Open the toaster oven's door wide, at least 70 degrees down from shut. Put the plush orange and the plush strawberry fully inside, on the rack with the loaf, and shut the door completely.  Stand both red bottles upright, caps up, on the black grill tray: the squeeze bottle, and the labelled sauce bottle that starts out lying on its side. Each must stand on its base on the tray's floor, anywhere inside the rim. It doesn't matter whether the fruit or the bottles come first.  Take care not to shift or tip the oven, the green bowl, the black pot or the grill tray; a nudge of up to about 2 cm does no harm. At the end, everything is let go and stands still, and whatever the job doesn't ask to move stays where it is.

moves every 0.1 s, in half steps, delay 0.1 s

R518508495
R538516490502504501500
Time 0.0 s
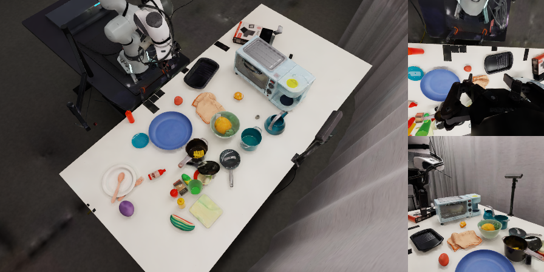C563 R458776499509597522564478574088e371684570

R579532481507520504500
R619548471513536506500
R653560461519556512495
R672568453525572517495
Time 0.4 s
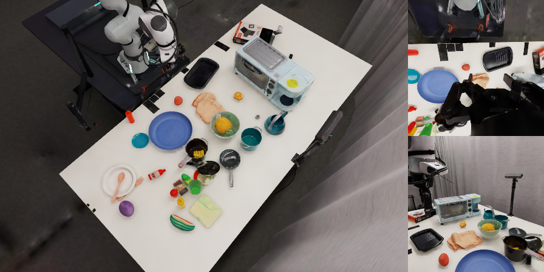C563 R466780498511597523571476566087e378682565

R684574448529582519495
R687578445531586519500
R688578443531588518500
R688578443531590518500
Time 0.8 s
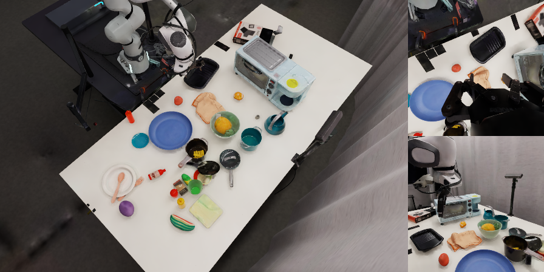C563 R489790493514594531592476530082e398681550

R687576445531590518500
R688576448531590518500
R688580452531590518495
R688584454530592517495
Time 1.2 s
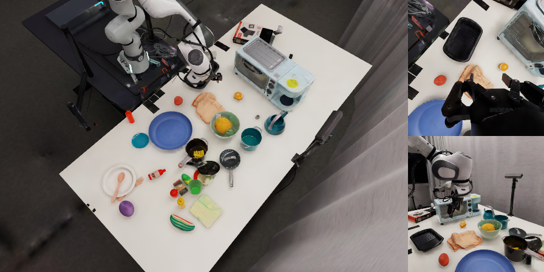C563 R513801487522590537597484483081e418687536

R680594464528586516500
R671604475526580515500
R640604491520558510500
R612602504514540507500
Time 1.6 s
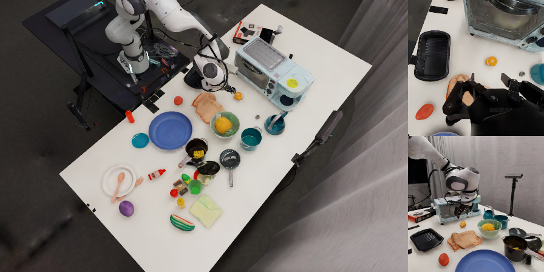C563 R533812484529588538585495447077e433697528

R579578508508524502500
R559556507504514500500
R540526500503510499500
R531506495501506498500
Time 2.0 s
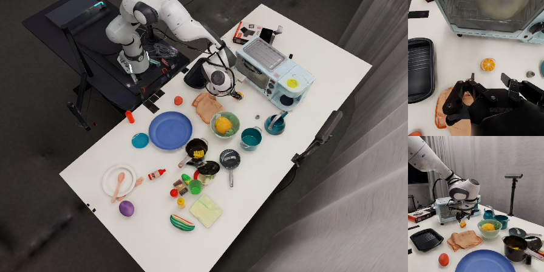C563 R544828486531587538576501435077e443707524

R526496493502506496500
R523494494502506496500
R521496494502506496500
R518496495
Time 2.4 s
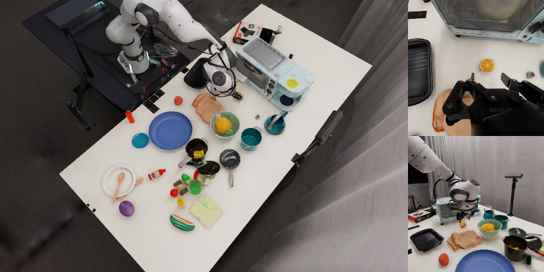C563 R546828486532587538575501434077e444708524

R515498496
R511500496
R507502499
R503502499
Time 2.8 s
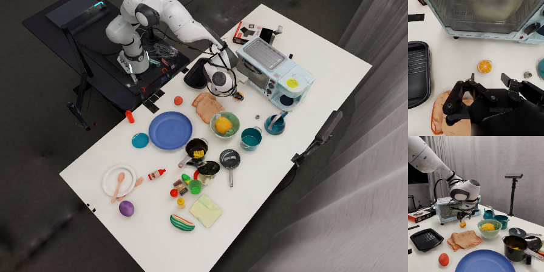C563 R547828486534586538574500433077e445709524

hold
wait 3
R505514509
R511528519
R519550529
